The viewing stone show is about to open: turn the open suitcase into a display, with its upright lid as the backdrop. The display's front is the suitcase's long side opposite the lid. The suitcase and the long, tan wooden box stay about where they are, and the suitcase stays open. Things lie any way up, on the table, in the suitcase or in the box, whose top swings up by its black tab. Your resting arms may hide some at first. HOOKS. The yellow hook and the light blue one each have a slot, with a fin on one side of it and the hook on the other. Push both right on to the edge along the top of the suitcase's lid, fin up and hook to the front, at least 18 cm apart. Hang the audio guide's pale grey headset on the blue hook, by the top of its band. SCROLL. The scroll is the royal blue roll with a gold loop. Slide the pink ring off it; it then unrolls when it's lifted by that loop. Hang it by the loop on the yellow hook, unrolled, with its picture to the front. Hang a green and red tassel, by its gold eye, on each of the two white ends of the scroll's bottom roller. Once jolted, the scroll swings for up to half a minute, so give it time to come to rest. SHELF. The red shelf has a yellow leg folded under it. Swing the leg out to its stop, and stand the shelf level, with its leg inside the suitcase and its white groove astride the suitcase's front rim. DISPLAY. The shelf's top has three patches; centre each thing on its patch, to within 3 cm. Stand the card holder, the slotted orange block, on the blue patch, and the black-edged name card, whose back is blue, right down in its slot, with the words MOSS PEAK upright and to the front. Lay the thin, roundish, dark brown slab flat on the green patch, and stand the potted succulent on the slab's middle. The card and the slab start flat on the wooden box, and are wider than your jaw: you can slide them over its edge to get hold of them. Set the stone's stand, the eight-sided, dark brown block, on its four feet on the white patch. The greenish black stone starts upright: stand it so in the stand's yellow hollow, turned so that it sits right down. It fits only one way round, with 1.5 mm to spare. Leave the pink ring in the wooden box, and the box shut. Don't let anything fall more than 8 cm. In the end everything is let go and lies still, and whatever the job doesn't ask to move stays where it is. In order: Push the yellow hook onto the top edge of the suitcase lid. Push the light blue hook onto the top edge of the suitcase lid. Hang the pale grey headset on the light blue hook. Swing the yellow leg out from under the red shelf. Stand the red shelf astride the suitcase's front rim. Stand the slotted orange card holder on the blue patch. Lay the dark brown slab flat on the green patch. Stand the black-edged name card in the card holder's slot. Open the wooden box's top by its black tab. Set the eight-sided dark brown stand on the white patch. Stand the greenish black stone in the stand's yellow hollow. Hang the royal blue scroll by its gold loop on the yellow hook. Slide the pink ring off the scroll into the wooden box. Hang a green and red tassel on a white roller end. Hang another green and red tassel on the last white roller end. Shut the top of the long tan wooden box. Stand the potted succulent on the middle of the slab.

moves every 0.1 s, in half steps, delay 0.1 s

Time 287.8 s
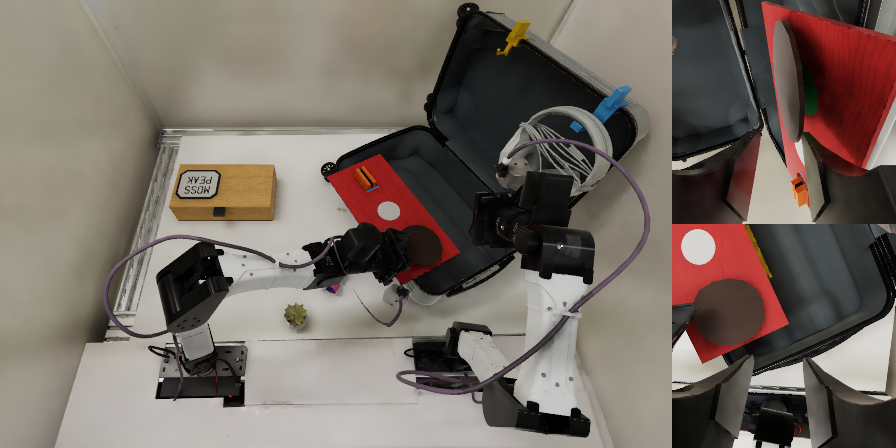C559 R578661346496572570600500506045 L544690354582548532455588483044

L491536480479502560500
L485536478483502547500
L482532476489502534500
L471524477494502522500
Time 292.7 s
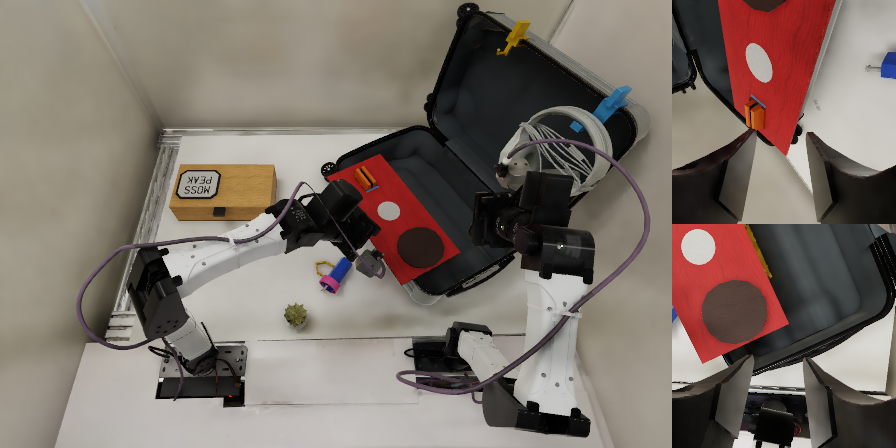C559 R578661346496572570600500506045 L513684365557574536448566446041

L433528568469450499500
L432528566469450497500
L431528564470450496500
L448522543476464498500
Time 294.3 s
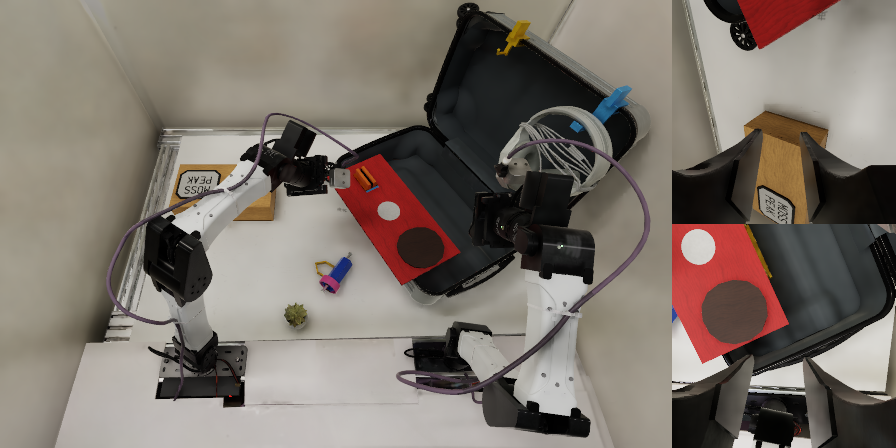C559 R578661346496572570600500506045 L480689397534581547510547412033

L445520533481466488495
L441522533480464486495
L453518527483470487500
L444518534482466485500
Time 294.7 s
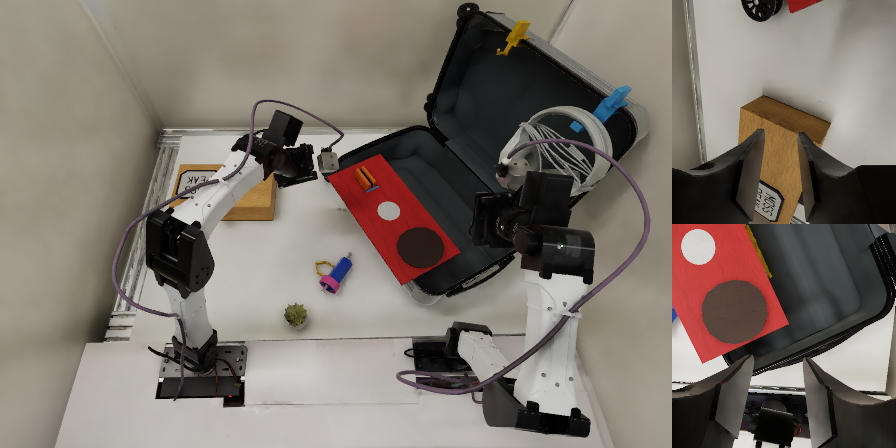C559 R578661346496572570600500506045 L471690404529582549527542414029

L441520533482464485500
L453518527485470486500
L443520530484466484500
L437520531483464482500
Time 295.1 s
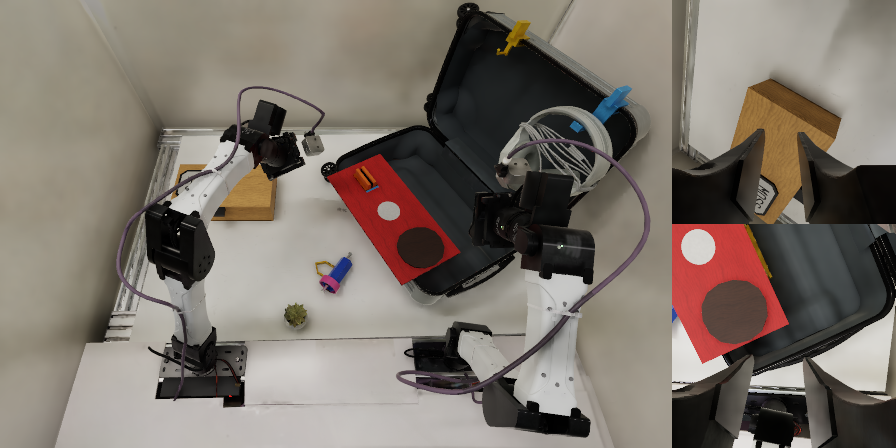C559 R578661346496572570600500506045 L462691410525583551543537418029

L449516527486470483500
L441518529487468482495
L437522527486466480495
L449518524487472482500
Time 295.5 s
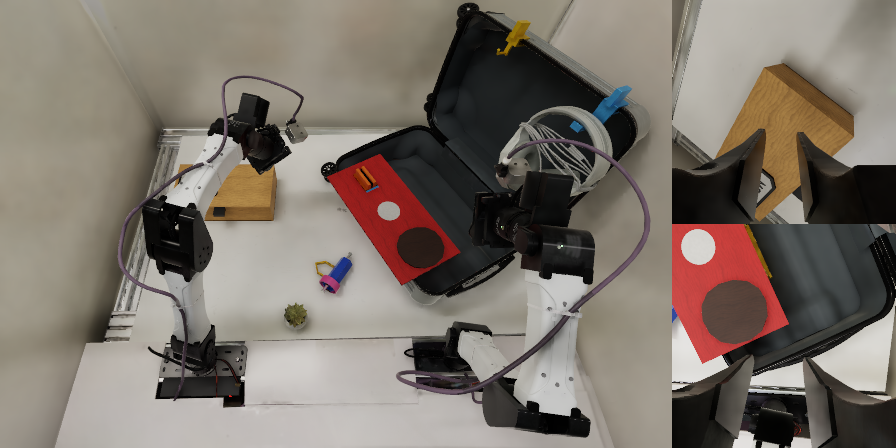C559 R578661346496572570600500506045 L452692415522582552558532425025

L441520529488468479500
L436522529488466479500
L447520523489470481500
L439520526488468479500
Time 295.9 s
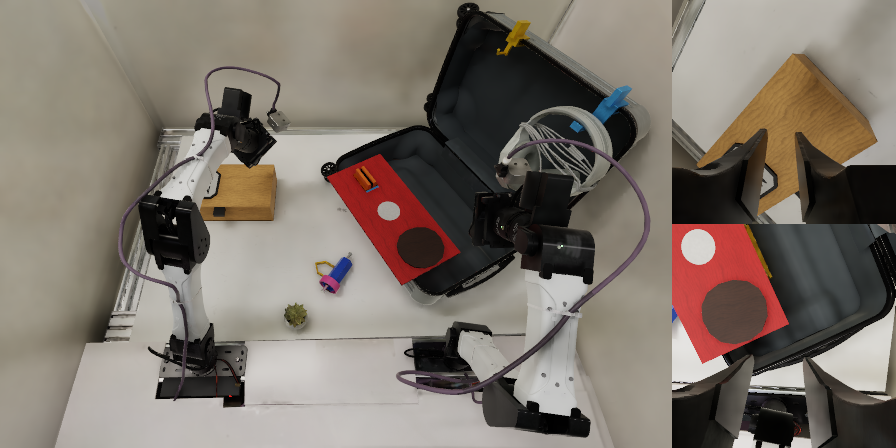C559 R578661346496572570600500506045 L442694421518582554572527436024

L434522526490468478500
L441522522490470478500
L432526522490468478500
L430528523492468477500
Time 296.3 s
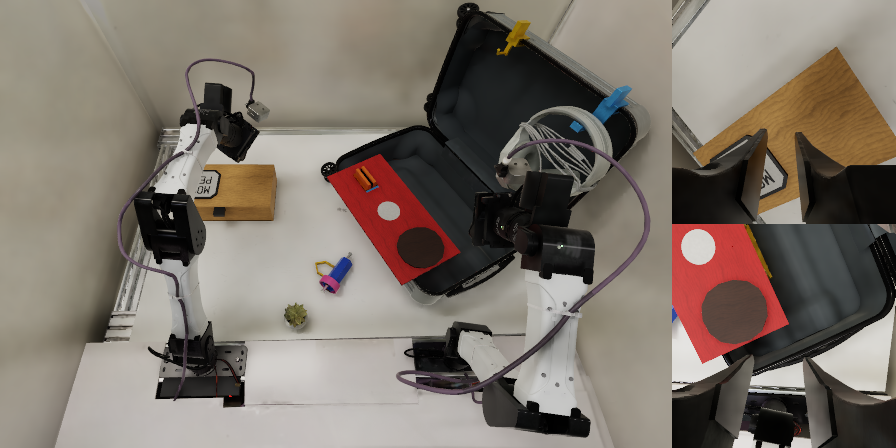C559 R578661346496572570600500506045 L431695425515582556583520448024

L438526521493472479500
L433532520492470477500
L431534521492470477500
L433534520492472477500
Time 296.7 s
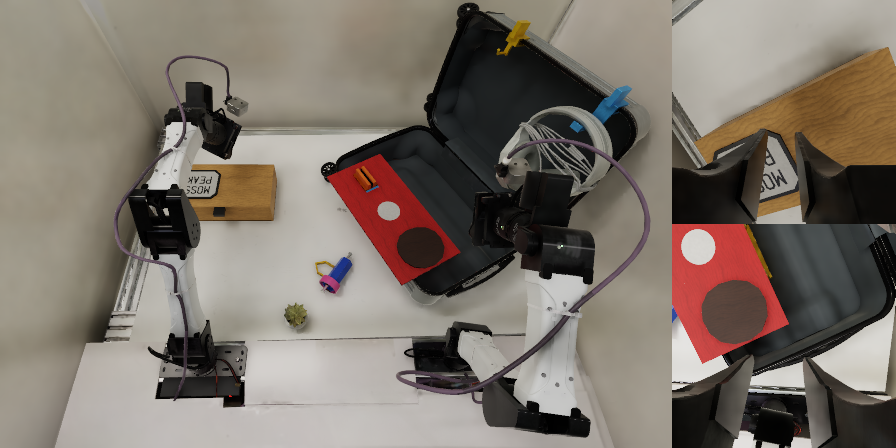C559 R578661346496572570600500505045 L420698429512581557591514461024

L453530510492480482500
L463530503493482483500
L472528500494486485500
L474528503494488485500
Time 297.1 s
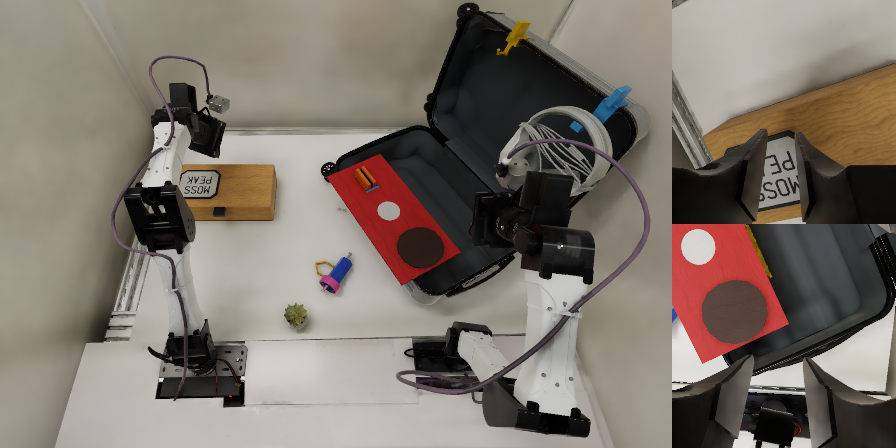C559 R578661346496572570600500505045 L412701431510582557595509470024

L471532505494488485500
L471532505493488488500
L477524504496490489500
L483516503497492490500
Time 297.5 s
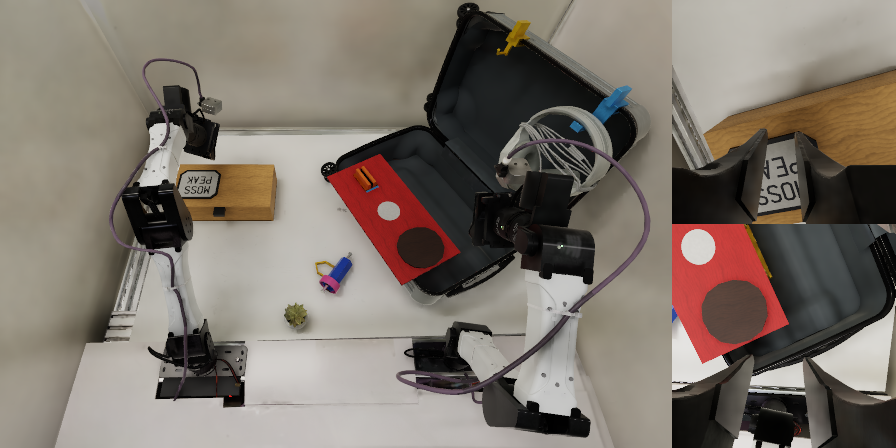C559 R578661346496572570600500505045 L407705432509583555597505476024

L486514503497494490500
L482514505497494490500
L482518505497494490500
L486518499497494490500
